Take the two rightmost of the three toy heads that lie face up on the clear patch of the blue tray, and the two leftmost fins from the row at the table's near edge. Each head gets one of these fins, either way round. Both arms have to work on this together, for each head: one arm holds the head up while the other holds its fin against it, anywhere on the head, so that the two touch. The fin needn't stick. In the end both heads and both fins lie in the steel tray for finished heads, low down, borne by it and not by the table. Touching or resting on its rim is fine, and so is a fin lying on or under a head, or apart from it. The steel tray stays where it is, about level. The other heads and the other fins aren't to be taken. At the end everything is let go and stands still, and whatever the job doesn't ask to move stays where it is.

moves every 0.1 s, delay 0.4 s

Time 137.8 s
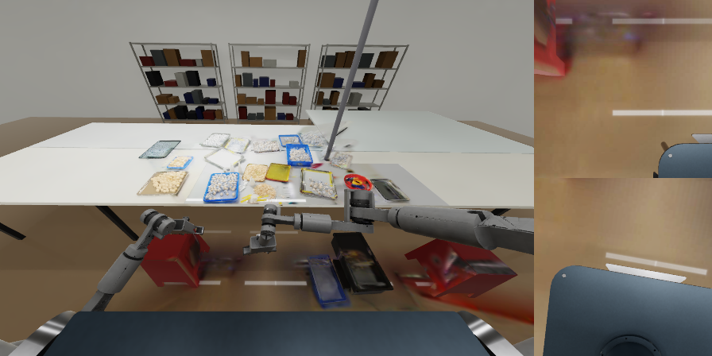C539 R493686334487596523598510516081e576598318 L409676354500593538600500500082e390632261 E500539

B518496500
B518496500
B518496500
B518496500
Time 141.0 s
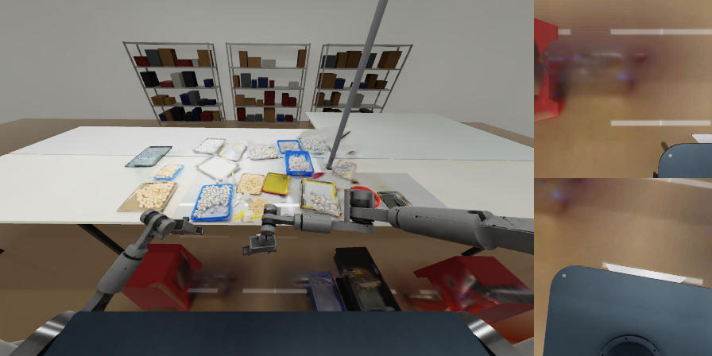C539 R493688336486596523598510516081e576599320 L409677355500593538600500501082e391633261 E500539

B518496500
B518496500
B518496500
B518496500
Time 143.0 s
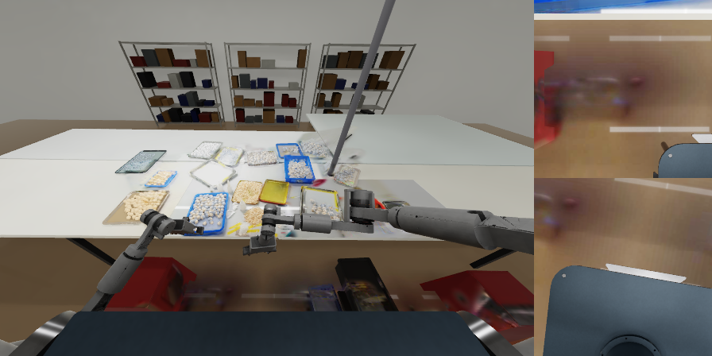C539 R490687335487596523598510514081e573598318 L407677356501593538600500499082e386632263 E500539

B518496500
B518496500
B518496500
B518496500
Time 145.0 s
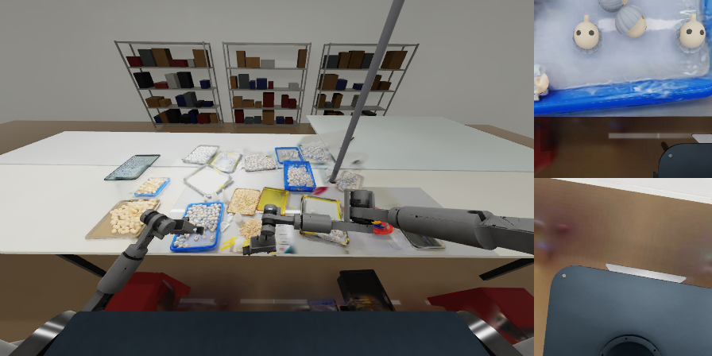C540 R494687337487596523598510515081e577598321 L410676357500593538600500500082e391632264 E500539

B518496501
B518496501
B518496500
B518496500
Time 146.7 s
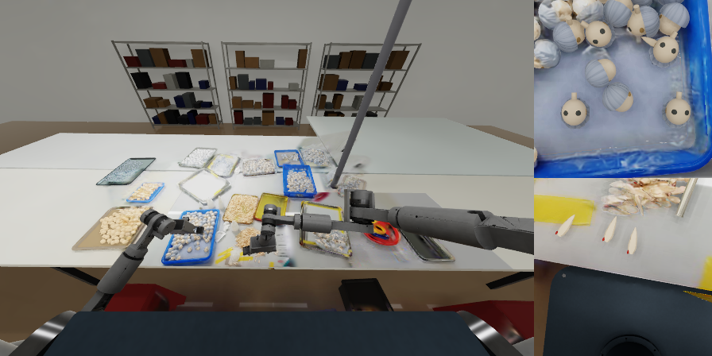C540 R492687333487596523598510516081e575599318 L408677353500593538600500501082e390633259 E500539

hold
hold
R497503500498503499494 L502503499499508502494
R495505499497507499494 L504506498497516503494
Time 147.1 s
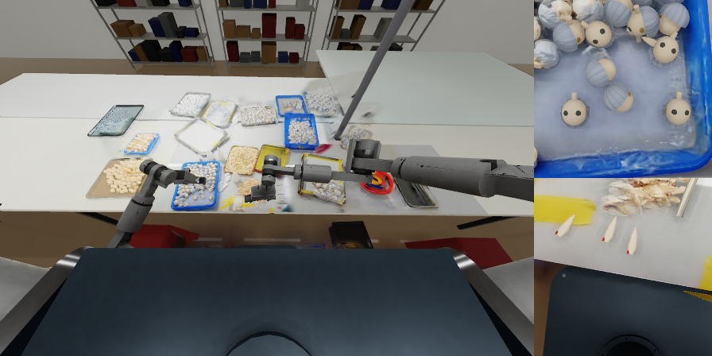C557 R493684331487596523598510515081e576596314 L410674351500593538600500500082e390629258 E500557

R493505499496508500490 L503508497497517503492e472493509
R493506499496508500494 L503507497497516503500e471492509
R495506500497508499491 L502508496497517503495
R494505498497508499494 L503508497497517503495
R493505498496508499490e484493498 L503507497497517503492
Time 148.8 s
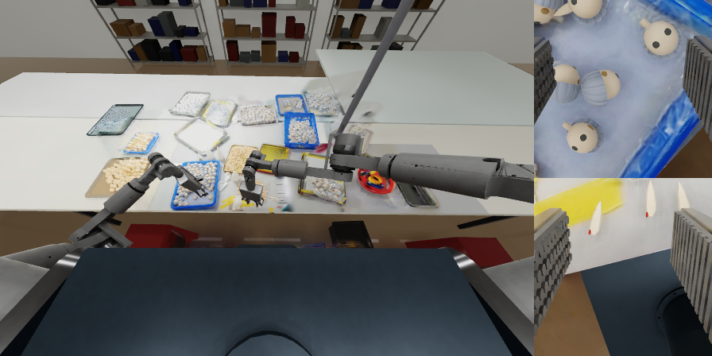C557 R484692329497600507595505470041e555588311 L417685345512598514558505419055e370622273 E500557

R494506501498506498495 L503507500498513502500
R495506501498505497500 L502506499498511502500
R497504501499502498500 L502504501500506501500
R497504501499502498495 L502504501500505500500
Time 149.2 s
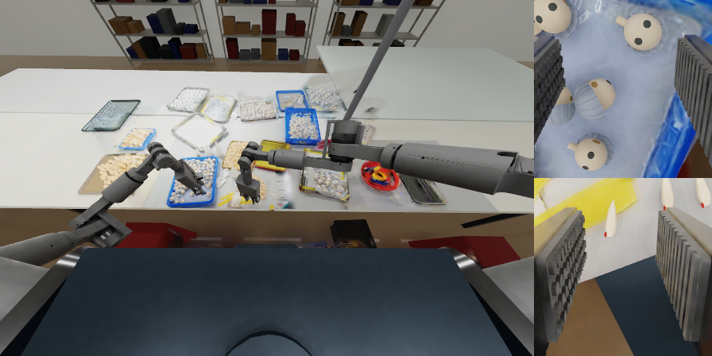C557 R475682329498600503592503460029e545578314 L411677343511599507536503407048e361616280 E500557

R496504501498504499494 L503506499499508501500
R495505501498505499495 L503506500499510502500
R496504501499504500500 L502505500499508501500
R498503500 L501503501500503500500
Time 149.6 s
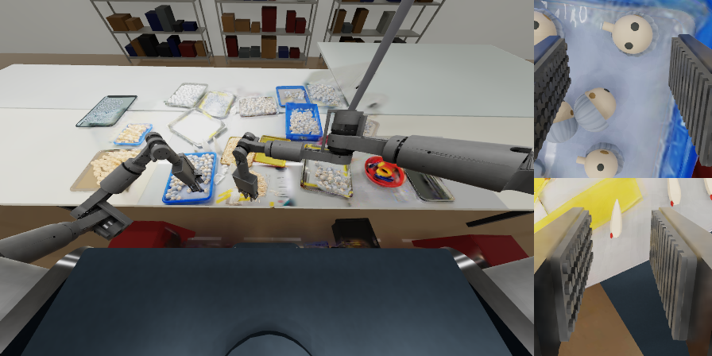C557 R479674333500600501589500454023e548572319 L418669346509600504522502402044e367613292 E500557

hold
hold
hold
R500502498 L501502500
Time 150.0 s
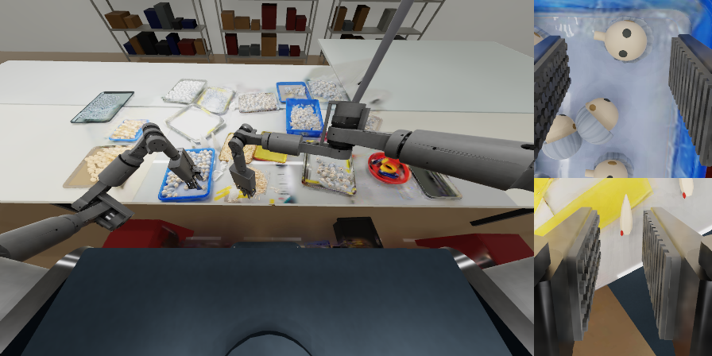C557 R478668331501600499586499449017e547569318 L419663344508600501511500401044e368611295 E500557

R499504496 L501504499
R499504496500499500500 L501504499
R500504496 L501504499
R499504496 L501504499
R499503498 L500503499
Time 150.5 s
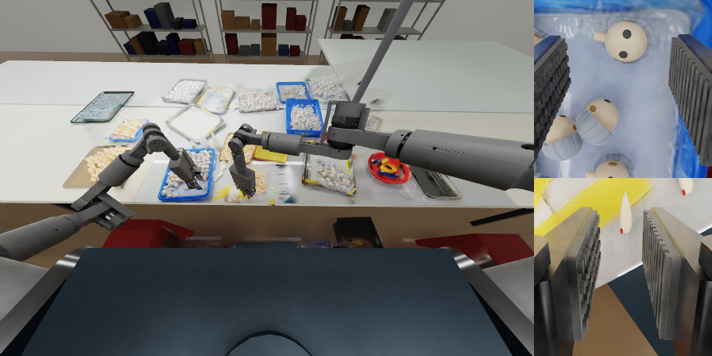C557 R478668331500600499586499449017e547569318 L419663344508600501511501401044e368611295 E500557

R499504499 L500505500e500498497
R500503499 L500505500e500495495
R500503499500499500500e501501500 L500506500e500501498
R500503499e501501500 L501505499e501500498
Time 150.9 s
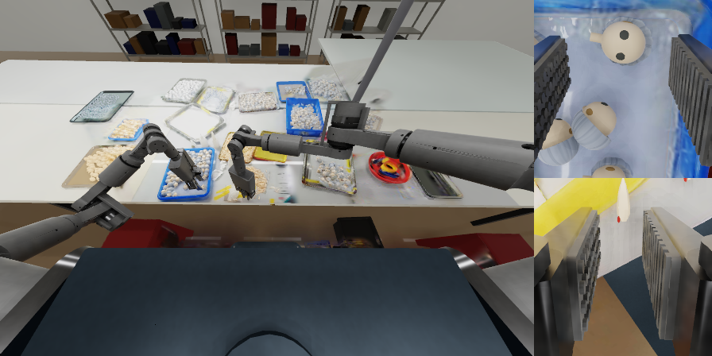C557 R478669329500600498586499449017e547569318 L419664343508600501511500401044e368611294 E500557

R500503500 L500505499
R500503500 L500505500
R500503500 L500506500
R500503500 L500505500
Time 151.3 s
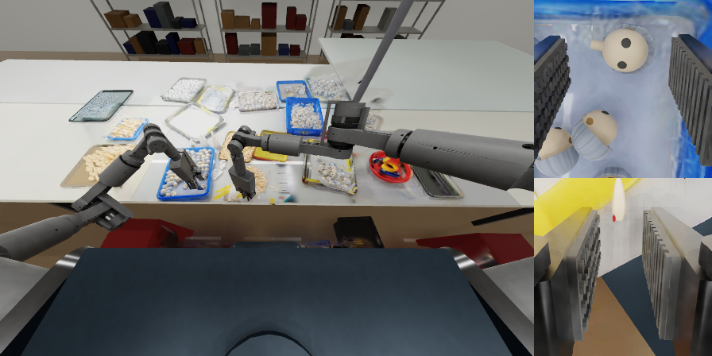C557 R474666333501600498586499450017e543566322 L416661348508600502511501401044e364608298 E500557

R500503500 L500505500
R499503500 L500505500
R499503500 L500506499
R499504500e500504500 L500507499e501504498
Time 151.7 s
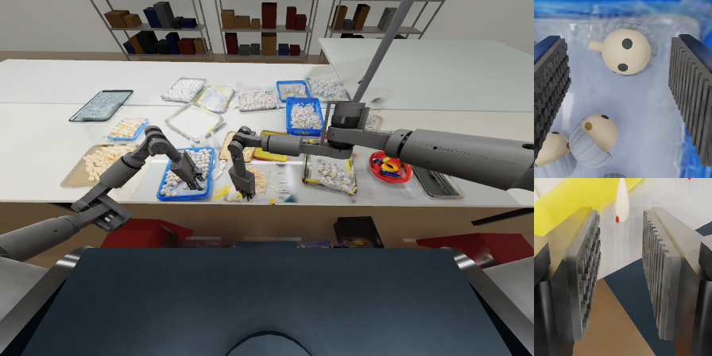C557 R473666333500600499587499450017e543566322 L415663348508600502511501401044e363609298 E500557

R500503500e501501500 L500504500e501499498
R500504500 L500505500
R500504500 L500504500
R500504500
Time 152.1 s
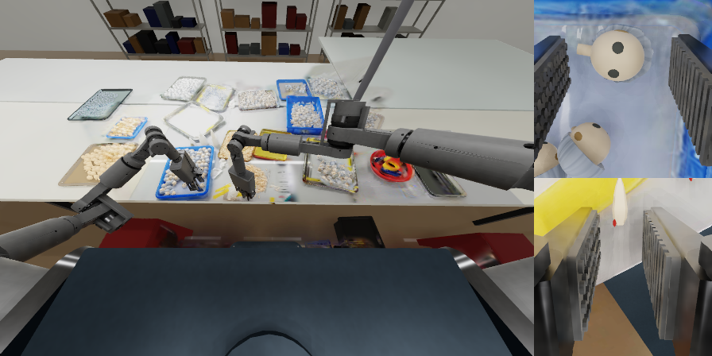C558 R477667327501600499587499450017e546567316 L419664341508600501511500401044e367610292 E500557

R500503500
R500503500
R500504500
R500504499
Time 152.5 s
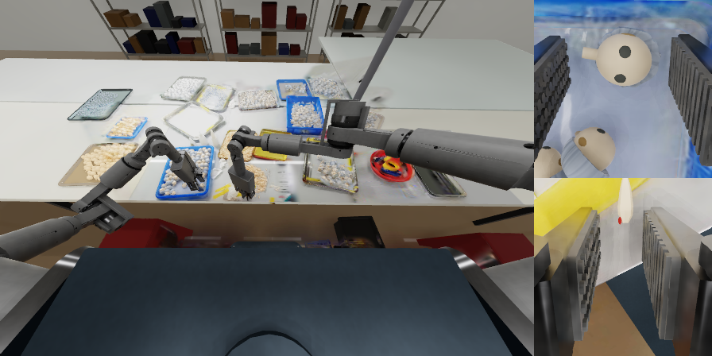C558 R476667327500600499587500450017e546567316 L419665342508600502511501401044e367610292 E500557

R499505500
R500500500 L500500500
R500500500 L500500500
R500500500
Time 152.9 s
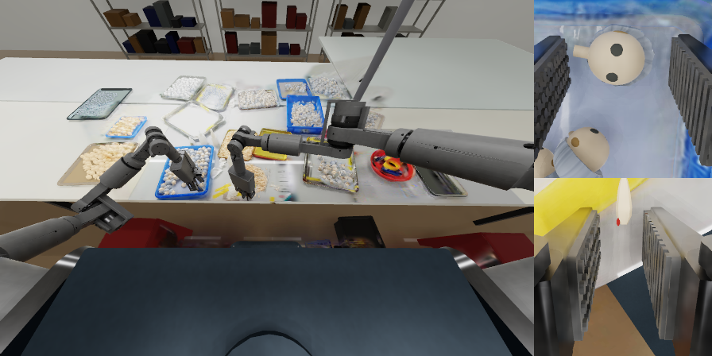C558 R477667327500600498586499450017e546567316 L419665341508600501511500401044e367610292 E500557

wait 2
R501500502 L500498500500500500489
R502500504 L500498500500500500489
R502502502500500500492 L500499500500500500484
R501504500500500500492 L500500500500500500494
R500503500500500500485 L500500500500500500489
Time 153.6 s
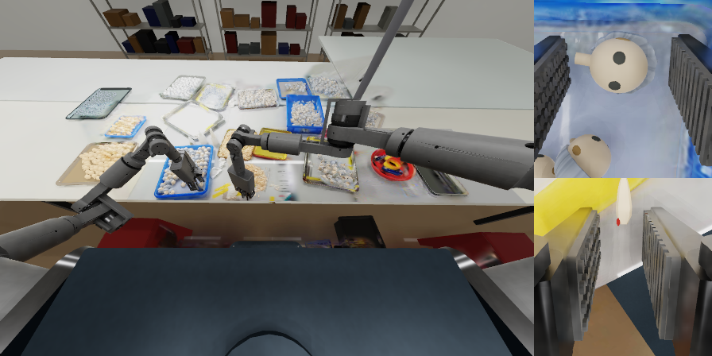C558 R477666327500600498587499450017e546566317 L419664342508600501511500401042e367610292 E500557

R500501500500500500492 L500500500500500500492
R502500501 L500500500500500500495
R501501501 L500500500500500500495
L500500500500500500495
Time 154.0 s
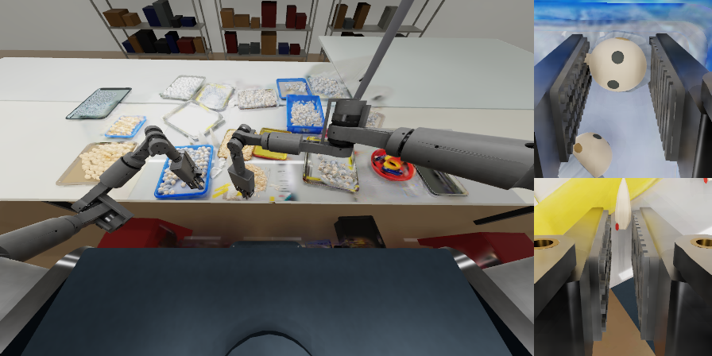C558 R476666328499600499587500450006e546566317 L419664342508600501511500401024e367610292 E500557

L500500500500500500505
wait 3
R501489500 L500489500
R501477500 L500477500
R506468504 L508467501
R512462507 L514462500
R526463514 L529462498
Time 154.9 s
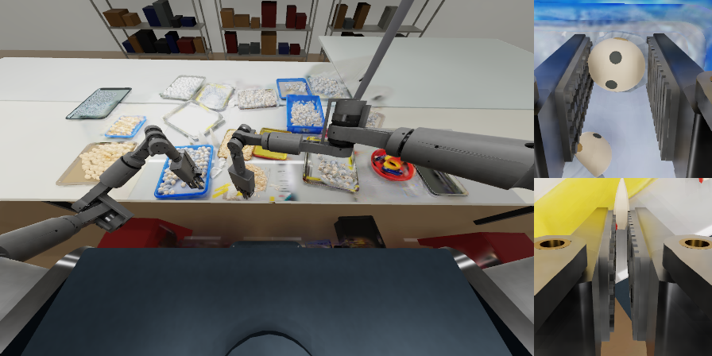C558 R477665327500600498587499450004e547565317 L419663341508600501511500401023e367609293 E500557

R537466518 L542465496
R525482513501477501496 L529481498501499499500
R508496506501454501496 L509495501500496499500
R500500500500448501496 L500501500499495500500
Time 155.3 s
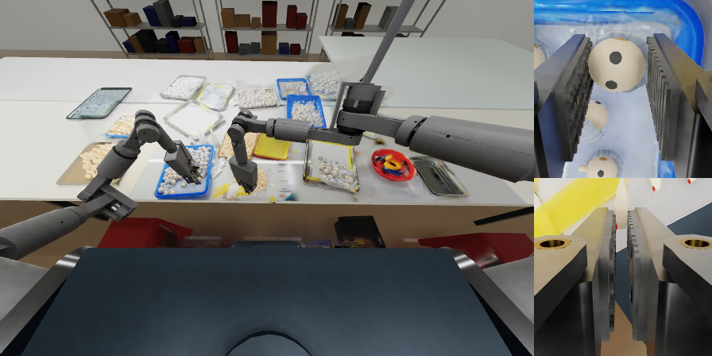C558 R482652329500600498587499451004e552560323 L422649341507600501512500401023e371606300 E500557

R499500500500448501496 L500500500500495500500
R500500501500448501496 L500500500500494500500
R500501501500448500496 L500501500499494500500
R500501500500448501496 L500501499499495500500e507505497
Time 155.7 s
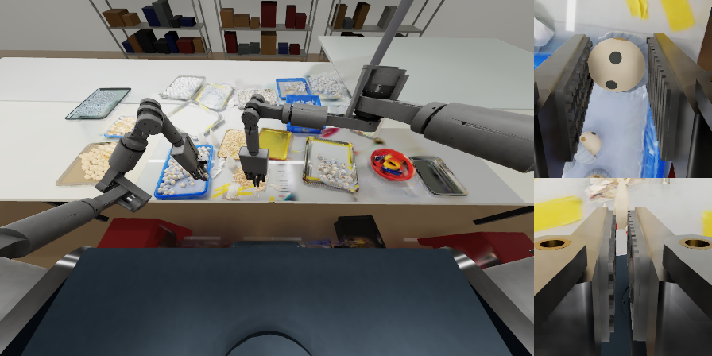C558 R490645333500600499600500494004e562556329 L432641340508600502515500401023e380605306 E500557

R500500500500448501496 L500500499500495500500e507505497
R500500500501448501496 L501501499500495500500
R500500500501448501496 L500501500499495500500
R500501500500472500496 L500501500499497500500
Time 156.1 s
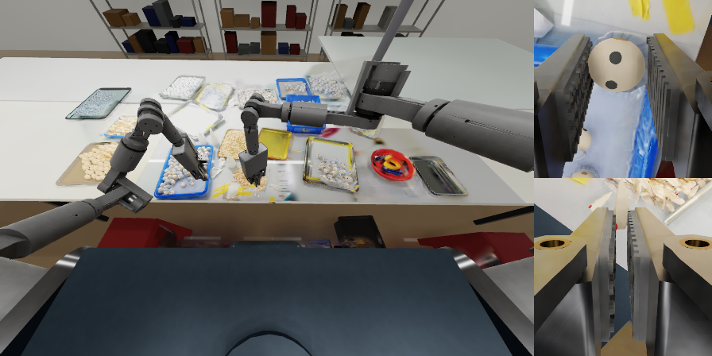C558 R490645333500600498572501569004e561554329 L432641340508600502524500403023e381606306 E500557

R500501501500495500496
hold
hold
hold
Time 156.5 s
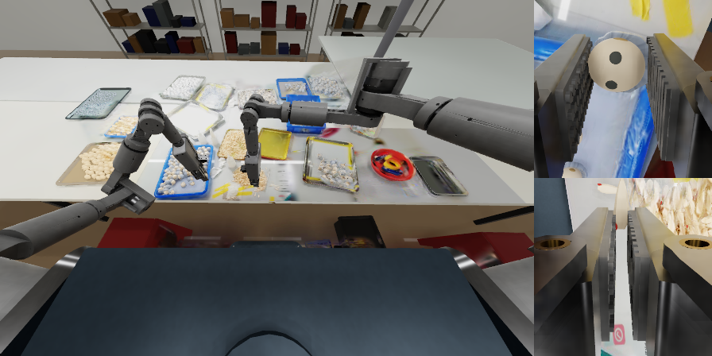C558 R489645333500600498506502600004e561552329 L432642340508600501530499405023e383607305 E500557

hold
R501501500499500501496e503503501
R505502501496499503496e513509504
R511502505493498505496e526518507
R519505510490498508496e540527509
R527506517490497511496e553533508
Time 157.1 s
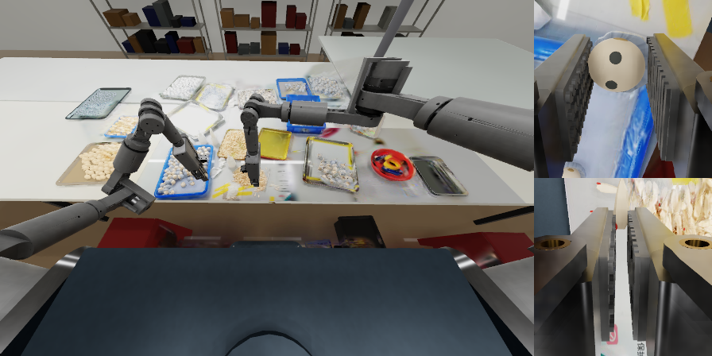C558 R489645333500600498504502600004e561552329 L432642340508600501531499405023e383607305 E500557

R538507525491498513496e563537505
R550508531493499514496e570539499
R563510537497499513496e575538492
R575512541501500511496e576534484
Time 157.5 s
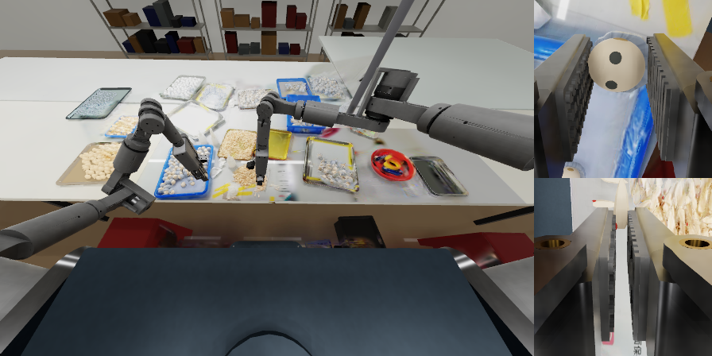C558 R493645335492599489500511599004e570558332 L432642340508600501531499405023e383607305 E500557

R584512540504500509496e575528478
R590512536506500506496e572521474
R592510530508499503496e565515472
R587507523508499501496e557509472
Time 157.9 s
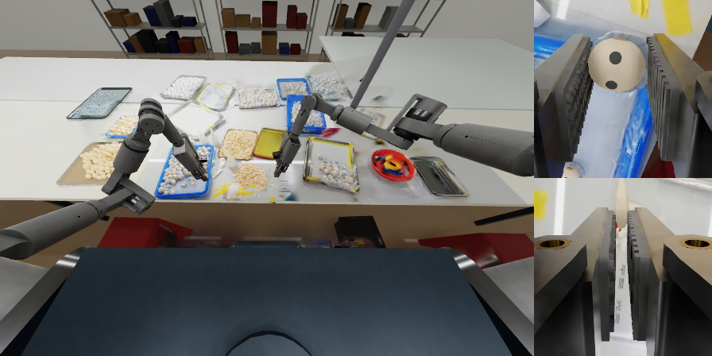C558 R516648349472594480491518598004e602575330 L432642340508600501531499405023e383607305 E500557

R574505517507499499496e545504475
R557503511506499498496e533502481
R534501505504499499496e520501488
R514501501e508500495
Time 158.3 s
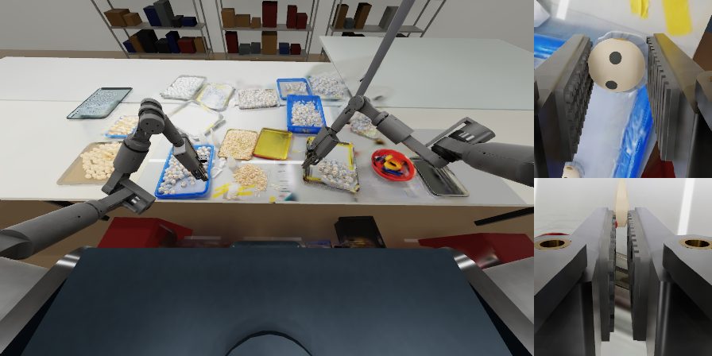C558 R552651364465593489487507599004e630583320 L432642340508600501531499405023e383607305 E500557

R503501500
hold
hold
hold
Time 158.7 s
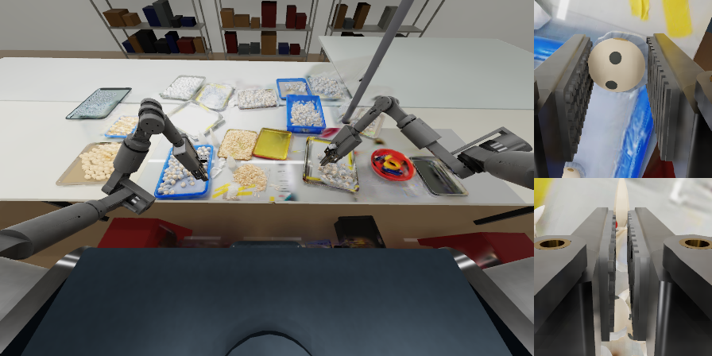C558 R573652368467594495485500599004e642584313 L432642340508600501531499405023e384607305 E500557

L518486504
L535472507
L544466510
L543467510
L526481506
L508494502
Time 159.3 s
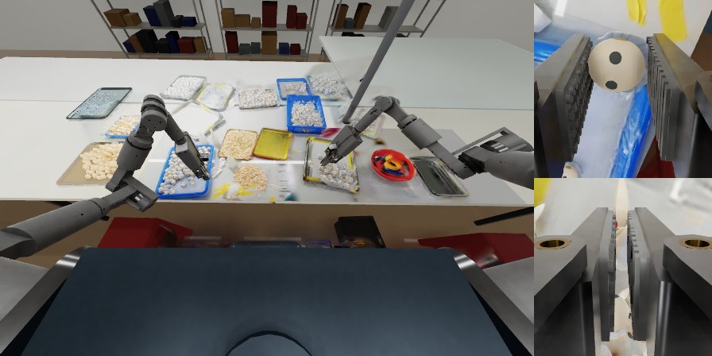C558 R573652368467594495485500599004e643584313 L436638341507600501532498405023e388605308 E500557

hold
hold
hold
L503501500e500501499
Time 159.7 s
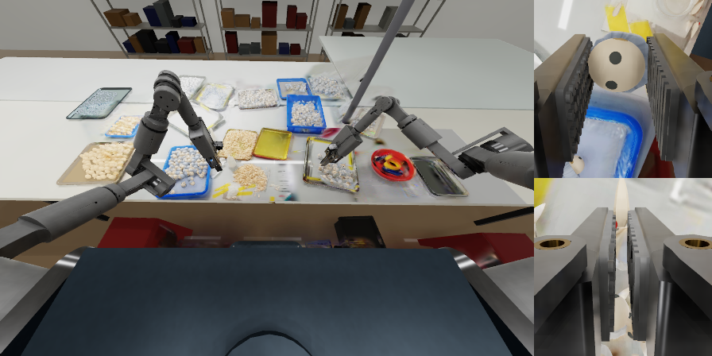C558 R573652368467594495485500599004e643584313 L450628344508600501530499405023e402598317 E500557

L511503501500501498500e502501500
L523506502500501496500e505500500
L533508502499501495500e508499501
L543510501499502494500e512497502
L551512502499502494500e514496503
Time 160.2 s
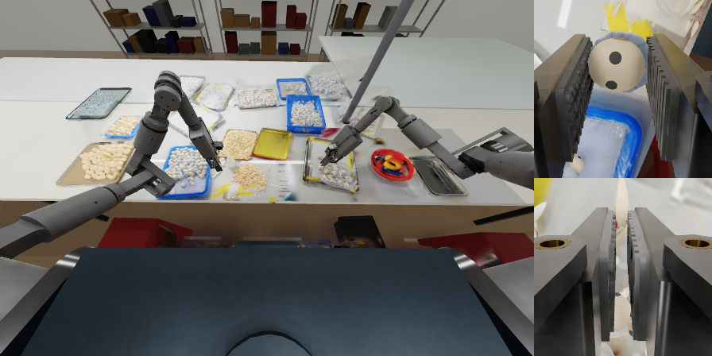C558 R573652368467594495485500599004e643584313 L450628344508600501531499405023e402598317 E500557

L557514502499502493500e517495503
L561515502499502492500e518495502
L564517501499501491500e519495502
L566518502500501491500e521494501
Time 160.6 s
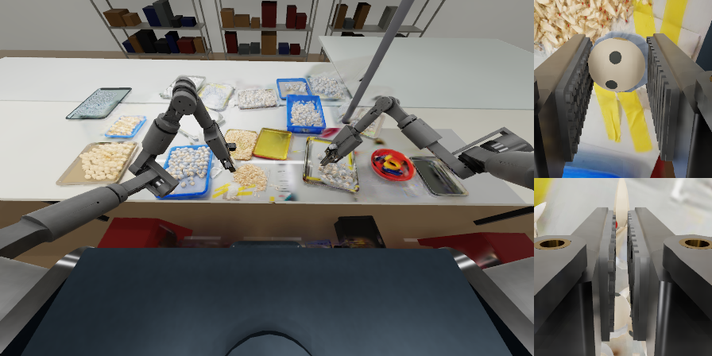C558 R573652368467594495485500599004e643584313 L466632345517599500529495404023e405597317 E500557

L566518503500500491500e522494501
L566518504501499491500e523493501
L563518506502499491500e522493500
L560517508503499491500e522493499
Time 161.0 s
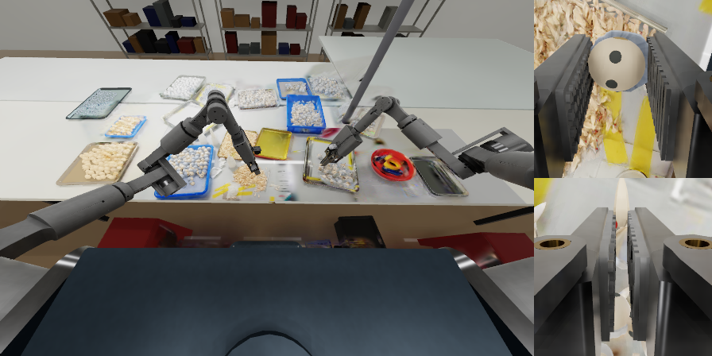C558 R573652368467594495485500599004e643584313 L490637346528596498527491404023e412596318 E500557

L556515511504498491500e522493499
L551513513505497491500e521493498
L547511516506497492500e520493497
L542509517506498492500e520493497
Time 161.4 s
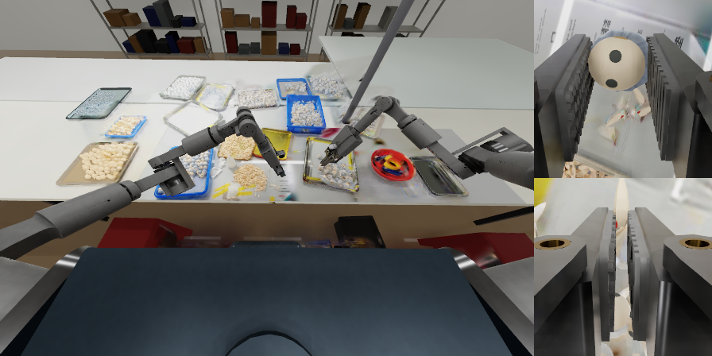C558 R573652368467594495485500599004e643584313 L519645348542591500526488404023e421593319 E500557

L537505517507498492500e518494497
L531503518507498493500e516494497
L526501516506499494500e515494497
L521499515506499495500e513496497
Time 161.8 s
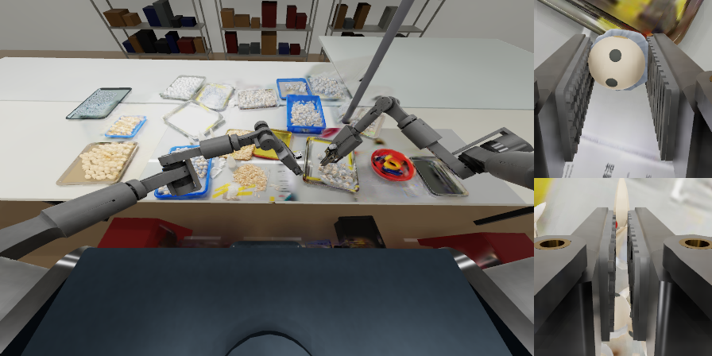C558 R573652368467594495485500599004e643584313 L542650354554584508529491405023e430589318 E500557

L517498512505499496500e510497497
L512498508503499497500e507498498
L507498505502500498500e504499499
L502500502e501500500
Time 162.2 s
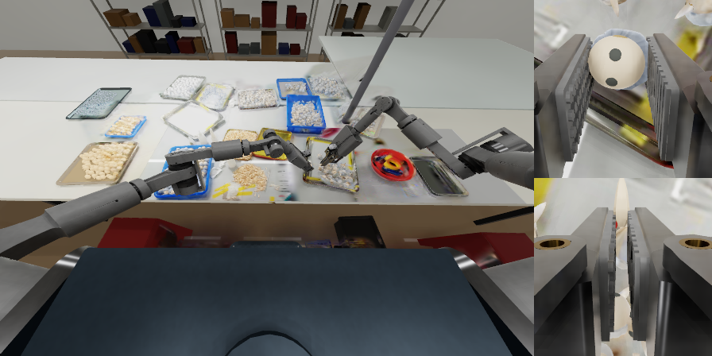C558 R573652368467594495485500599004e643584313 L557651363564575519531497405023e437587317 E500557

hold
hold
hold
hold
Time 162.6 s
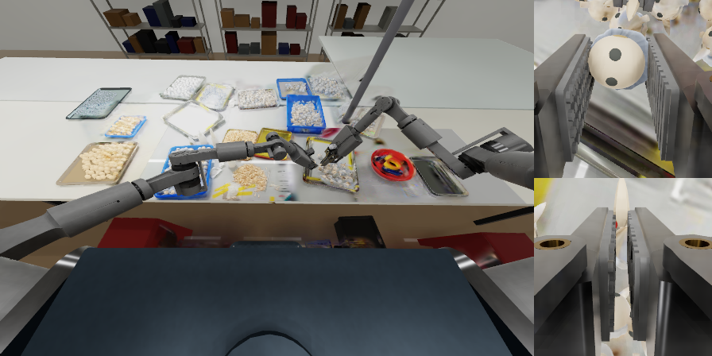C558 R573652368467594495485500599004e643584313 L561650366567571522532500405023e440586316 E500557

R499500500
R497500500
R495500500
R495500499
R495500499
R495499499
R496499499
R497500500
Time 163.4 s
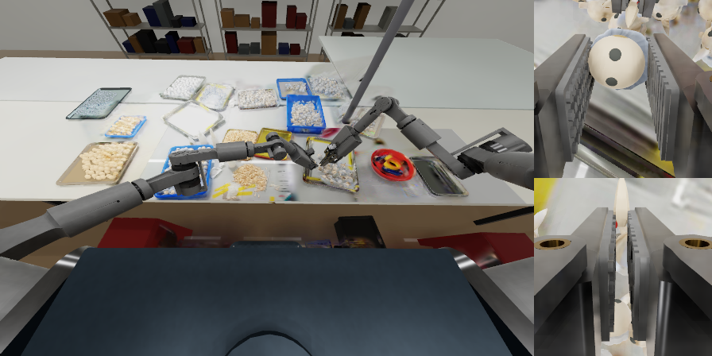C558 R572652367466594495485500599004e642584313 L562650366567571522532500405023e440586316 E500557

R498500500
R497500500
R497500499
R498499499
